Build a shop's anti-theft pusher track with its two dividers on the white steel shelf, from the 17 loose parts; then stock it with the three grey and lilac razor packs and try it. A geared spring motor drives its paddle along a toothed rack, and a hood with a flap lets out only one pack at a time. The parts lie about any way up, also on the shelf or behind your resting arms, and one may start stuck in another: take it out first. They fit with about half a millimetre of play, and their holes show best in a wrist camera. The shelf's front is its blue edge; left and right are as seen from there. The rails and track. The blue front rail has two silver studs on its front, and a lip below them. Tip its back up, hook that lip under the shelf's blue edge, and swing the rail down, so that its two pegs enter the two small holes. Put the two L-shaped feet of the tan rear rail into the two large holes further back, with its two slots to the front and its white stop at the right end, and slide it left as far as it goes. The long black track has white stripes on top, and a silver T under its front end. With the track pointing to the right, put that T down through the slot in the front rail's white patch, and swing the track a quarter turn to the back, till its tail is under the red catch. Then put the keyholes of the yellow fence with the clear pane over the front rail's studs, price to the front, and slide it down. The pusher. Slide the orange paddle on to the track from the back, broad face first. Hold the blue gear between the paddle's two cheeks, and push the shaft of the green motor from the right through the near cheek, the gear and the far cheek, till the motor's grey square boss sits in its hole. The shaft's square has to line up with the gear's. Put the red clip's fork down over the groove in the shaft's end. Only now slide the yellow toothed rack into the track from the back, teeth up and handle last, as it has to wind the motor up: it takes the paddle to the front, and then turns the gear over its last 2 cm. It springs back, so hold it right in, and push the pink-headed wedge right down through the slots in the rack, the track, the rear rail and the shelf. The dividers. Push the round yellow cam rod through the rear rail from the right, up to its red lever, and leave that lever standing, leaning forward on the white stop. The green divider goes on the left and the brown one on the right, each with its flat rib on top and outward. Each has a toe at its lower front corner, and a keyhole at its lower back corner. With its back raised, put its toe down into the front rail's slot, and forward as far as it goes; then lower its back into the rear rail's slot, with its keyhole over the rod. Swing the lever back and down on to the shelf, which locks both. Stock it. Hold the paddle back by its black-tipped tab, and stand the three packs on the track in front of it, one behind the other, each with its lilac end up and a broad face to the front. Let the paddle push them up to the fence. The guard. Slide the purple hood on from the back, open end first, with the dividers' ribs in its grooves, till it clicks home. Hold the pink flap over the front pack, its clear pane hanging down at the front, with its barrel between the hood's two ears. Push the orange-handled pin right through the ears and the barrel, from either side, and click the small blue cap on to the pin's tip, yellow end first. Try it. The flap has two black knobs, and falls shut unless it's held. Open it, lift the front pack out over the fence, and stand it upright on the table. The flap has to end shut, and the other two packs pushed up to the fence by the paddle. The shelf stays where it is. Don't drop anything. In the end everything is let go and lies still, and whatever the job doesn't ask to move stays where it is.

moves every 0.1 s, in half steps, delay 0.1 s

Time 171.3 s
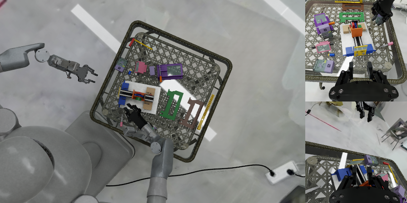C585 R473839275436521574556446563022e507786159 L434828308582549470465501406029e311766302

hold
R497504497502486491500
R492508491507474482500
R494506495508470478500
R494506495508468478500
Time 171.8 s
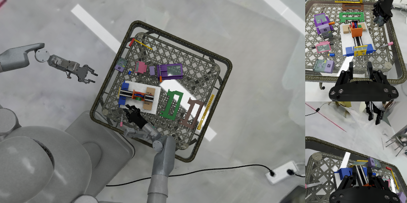C585 R472840274429524566543440568022e508786162 L434828308582549470465501406029e311766302

R494504495507468477500
R495506493504470477500
R495506493505470476500
R495508493505470476500e499500531
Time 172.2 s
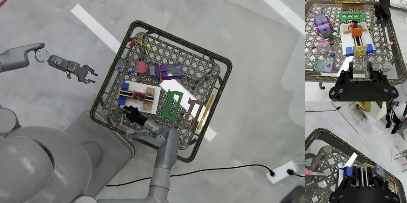C585 R470842271420534550516433572022e508785169 L434828308582549470465501406029e311766302

R494506495505470476500e498502530
R493504496505472476500
R492506493504472474500
R494504495504470474500
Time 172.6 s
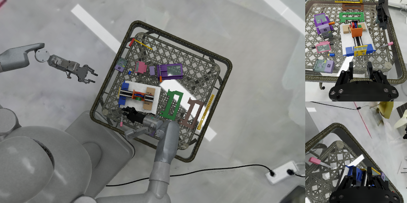C585 R469844269418547533488430570022e508784175 L434828308582549470465501406029e311766302

R494506495504470474500
R494508495502472473500
R495508493502472473500
R491508492502470473500
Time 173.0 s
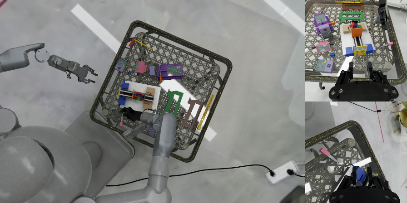C585 R468846267424562518461434564022e508781181 L434828308582549470465501406029e311766302

R491508492502472473500
R491508492502472473500e497492521
R492508493502472470500
R491508495504474471500
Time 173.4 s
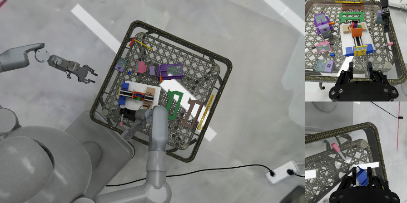C585 R467849265436576504437444553022e508779186 L434828308582549470465501406029e311766302

R491508495502474470500
R492512493501474472500
R490512494502474470500
R492514493501474469500e496460531
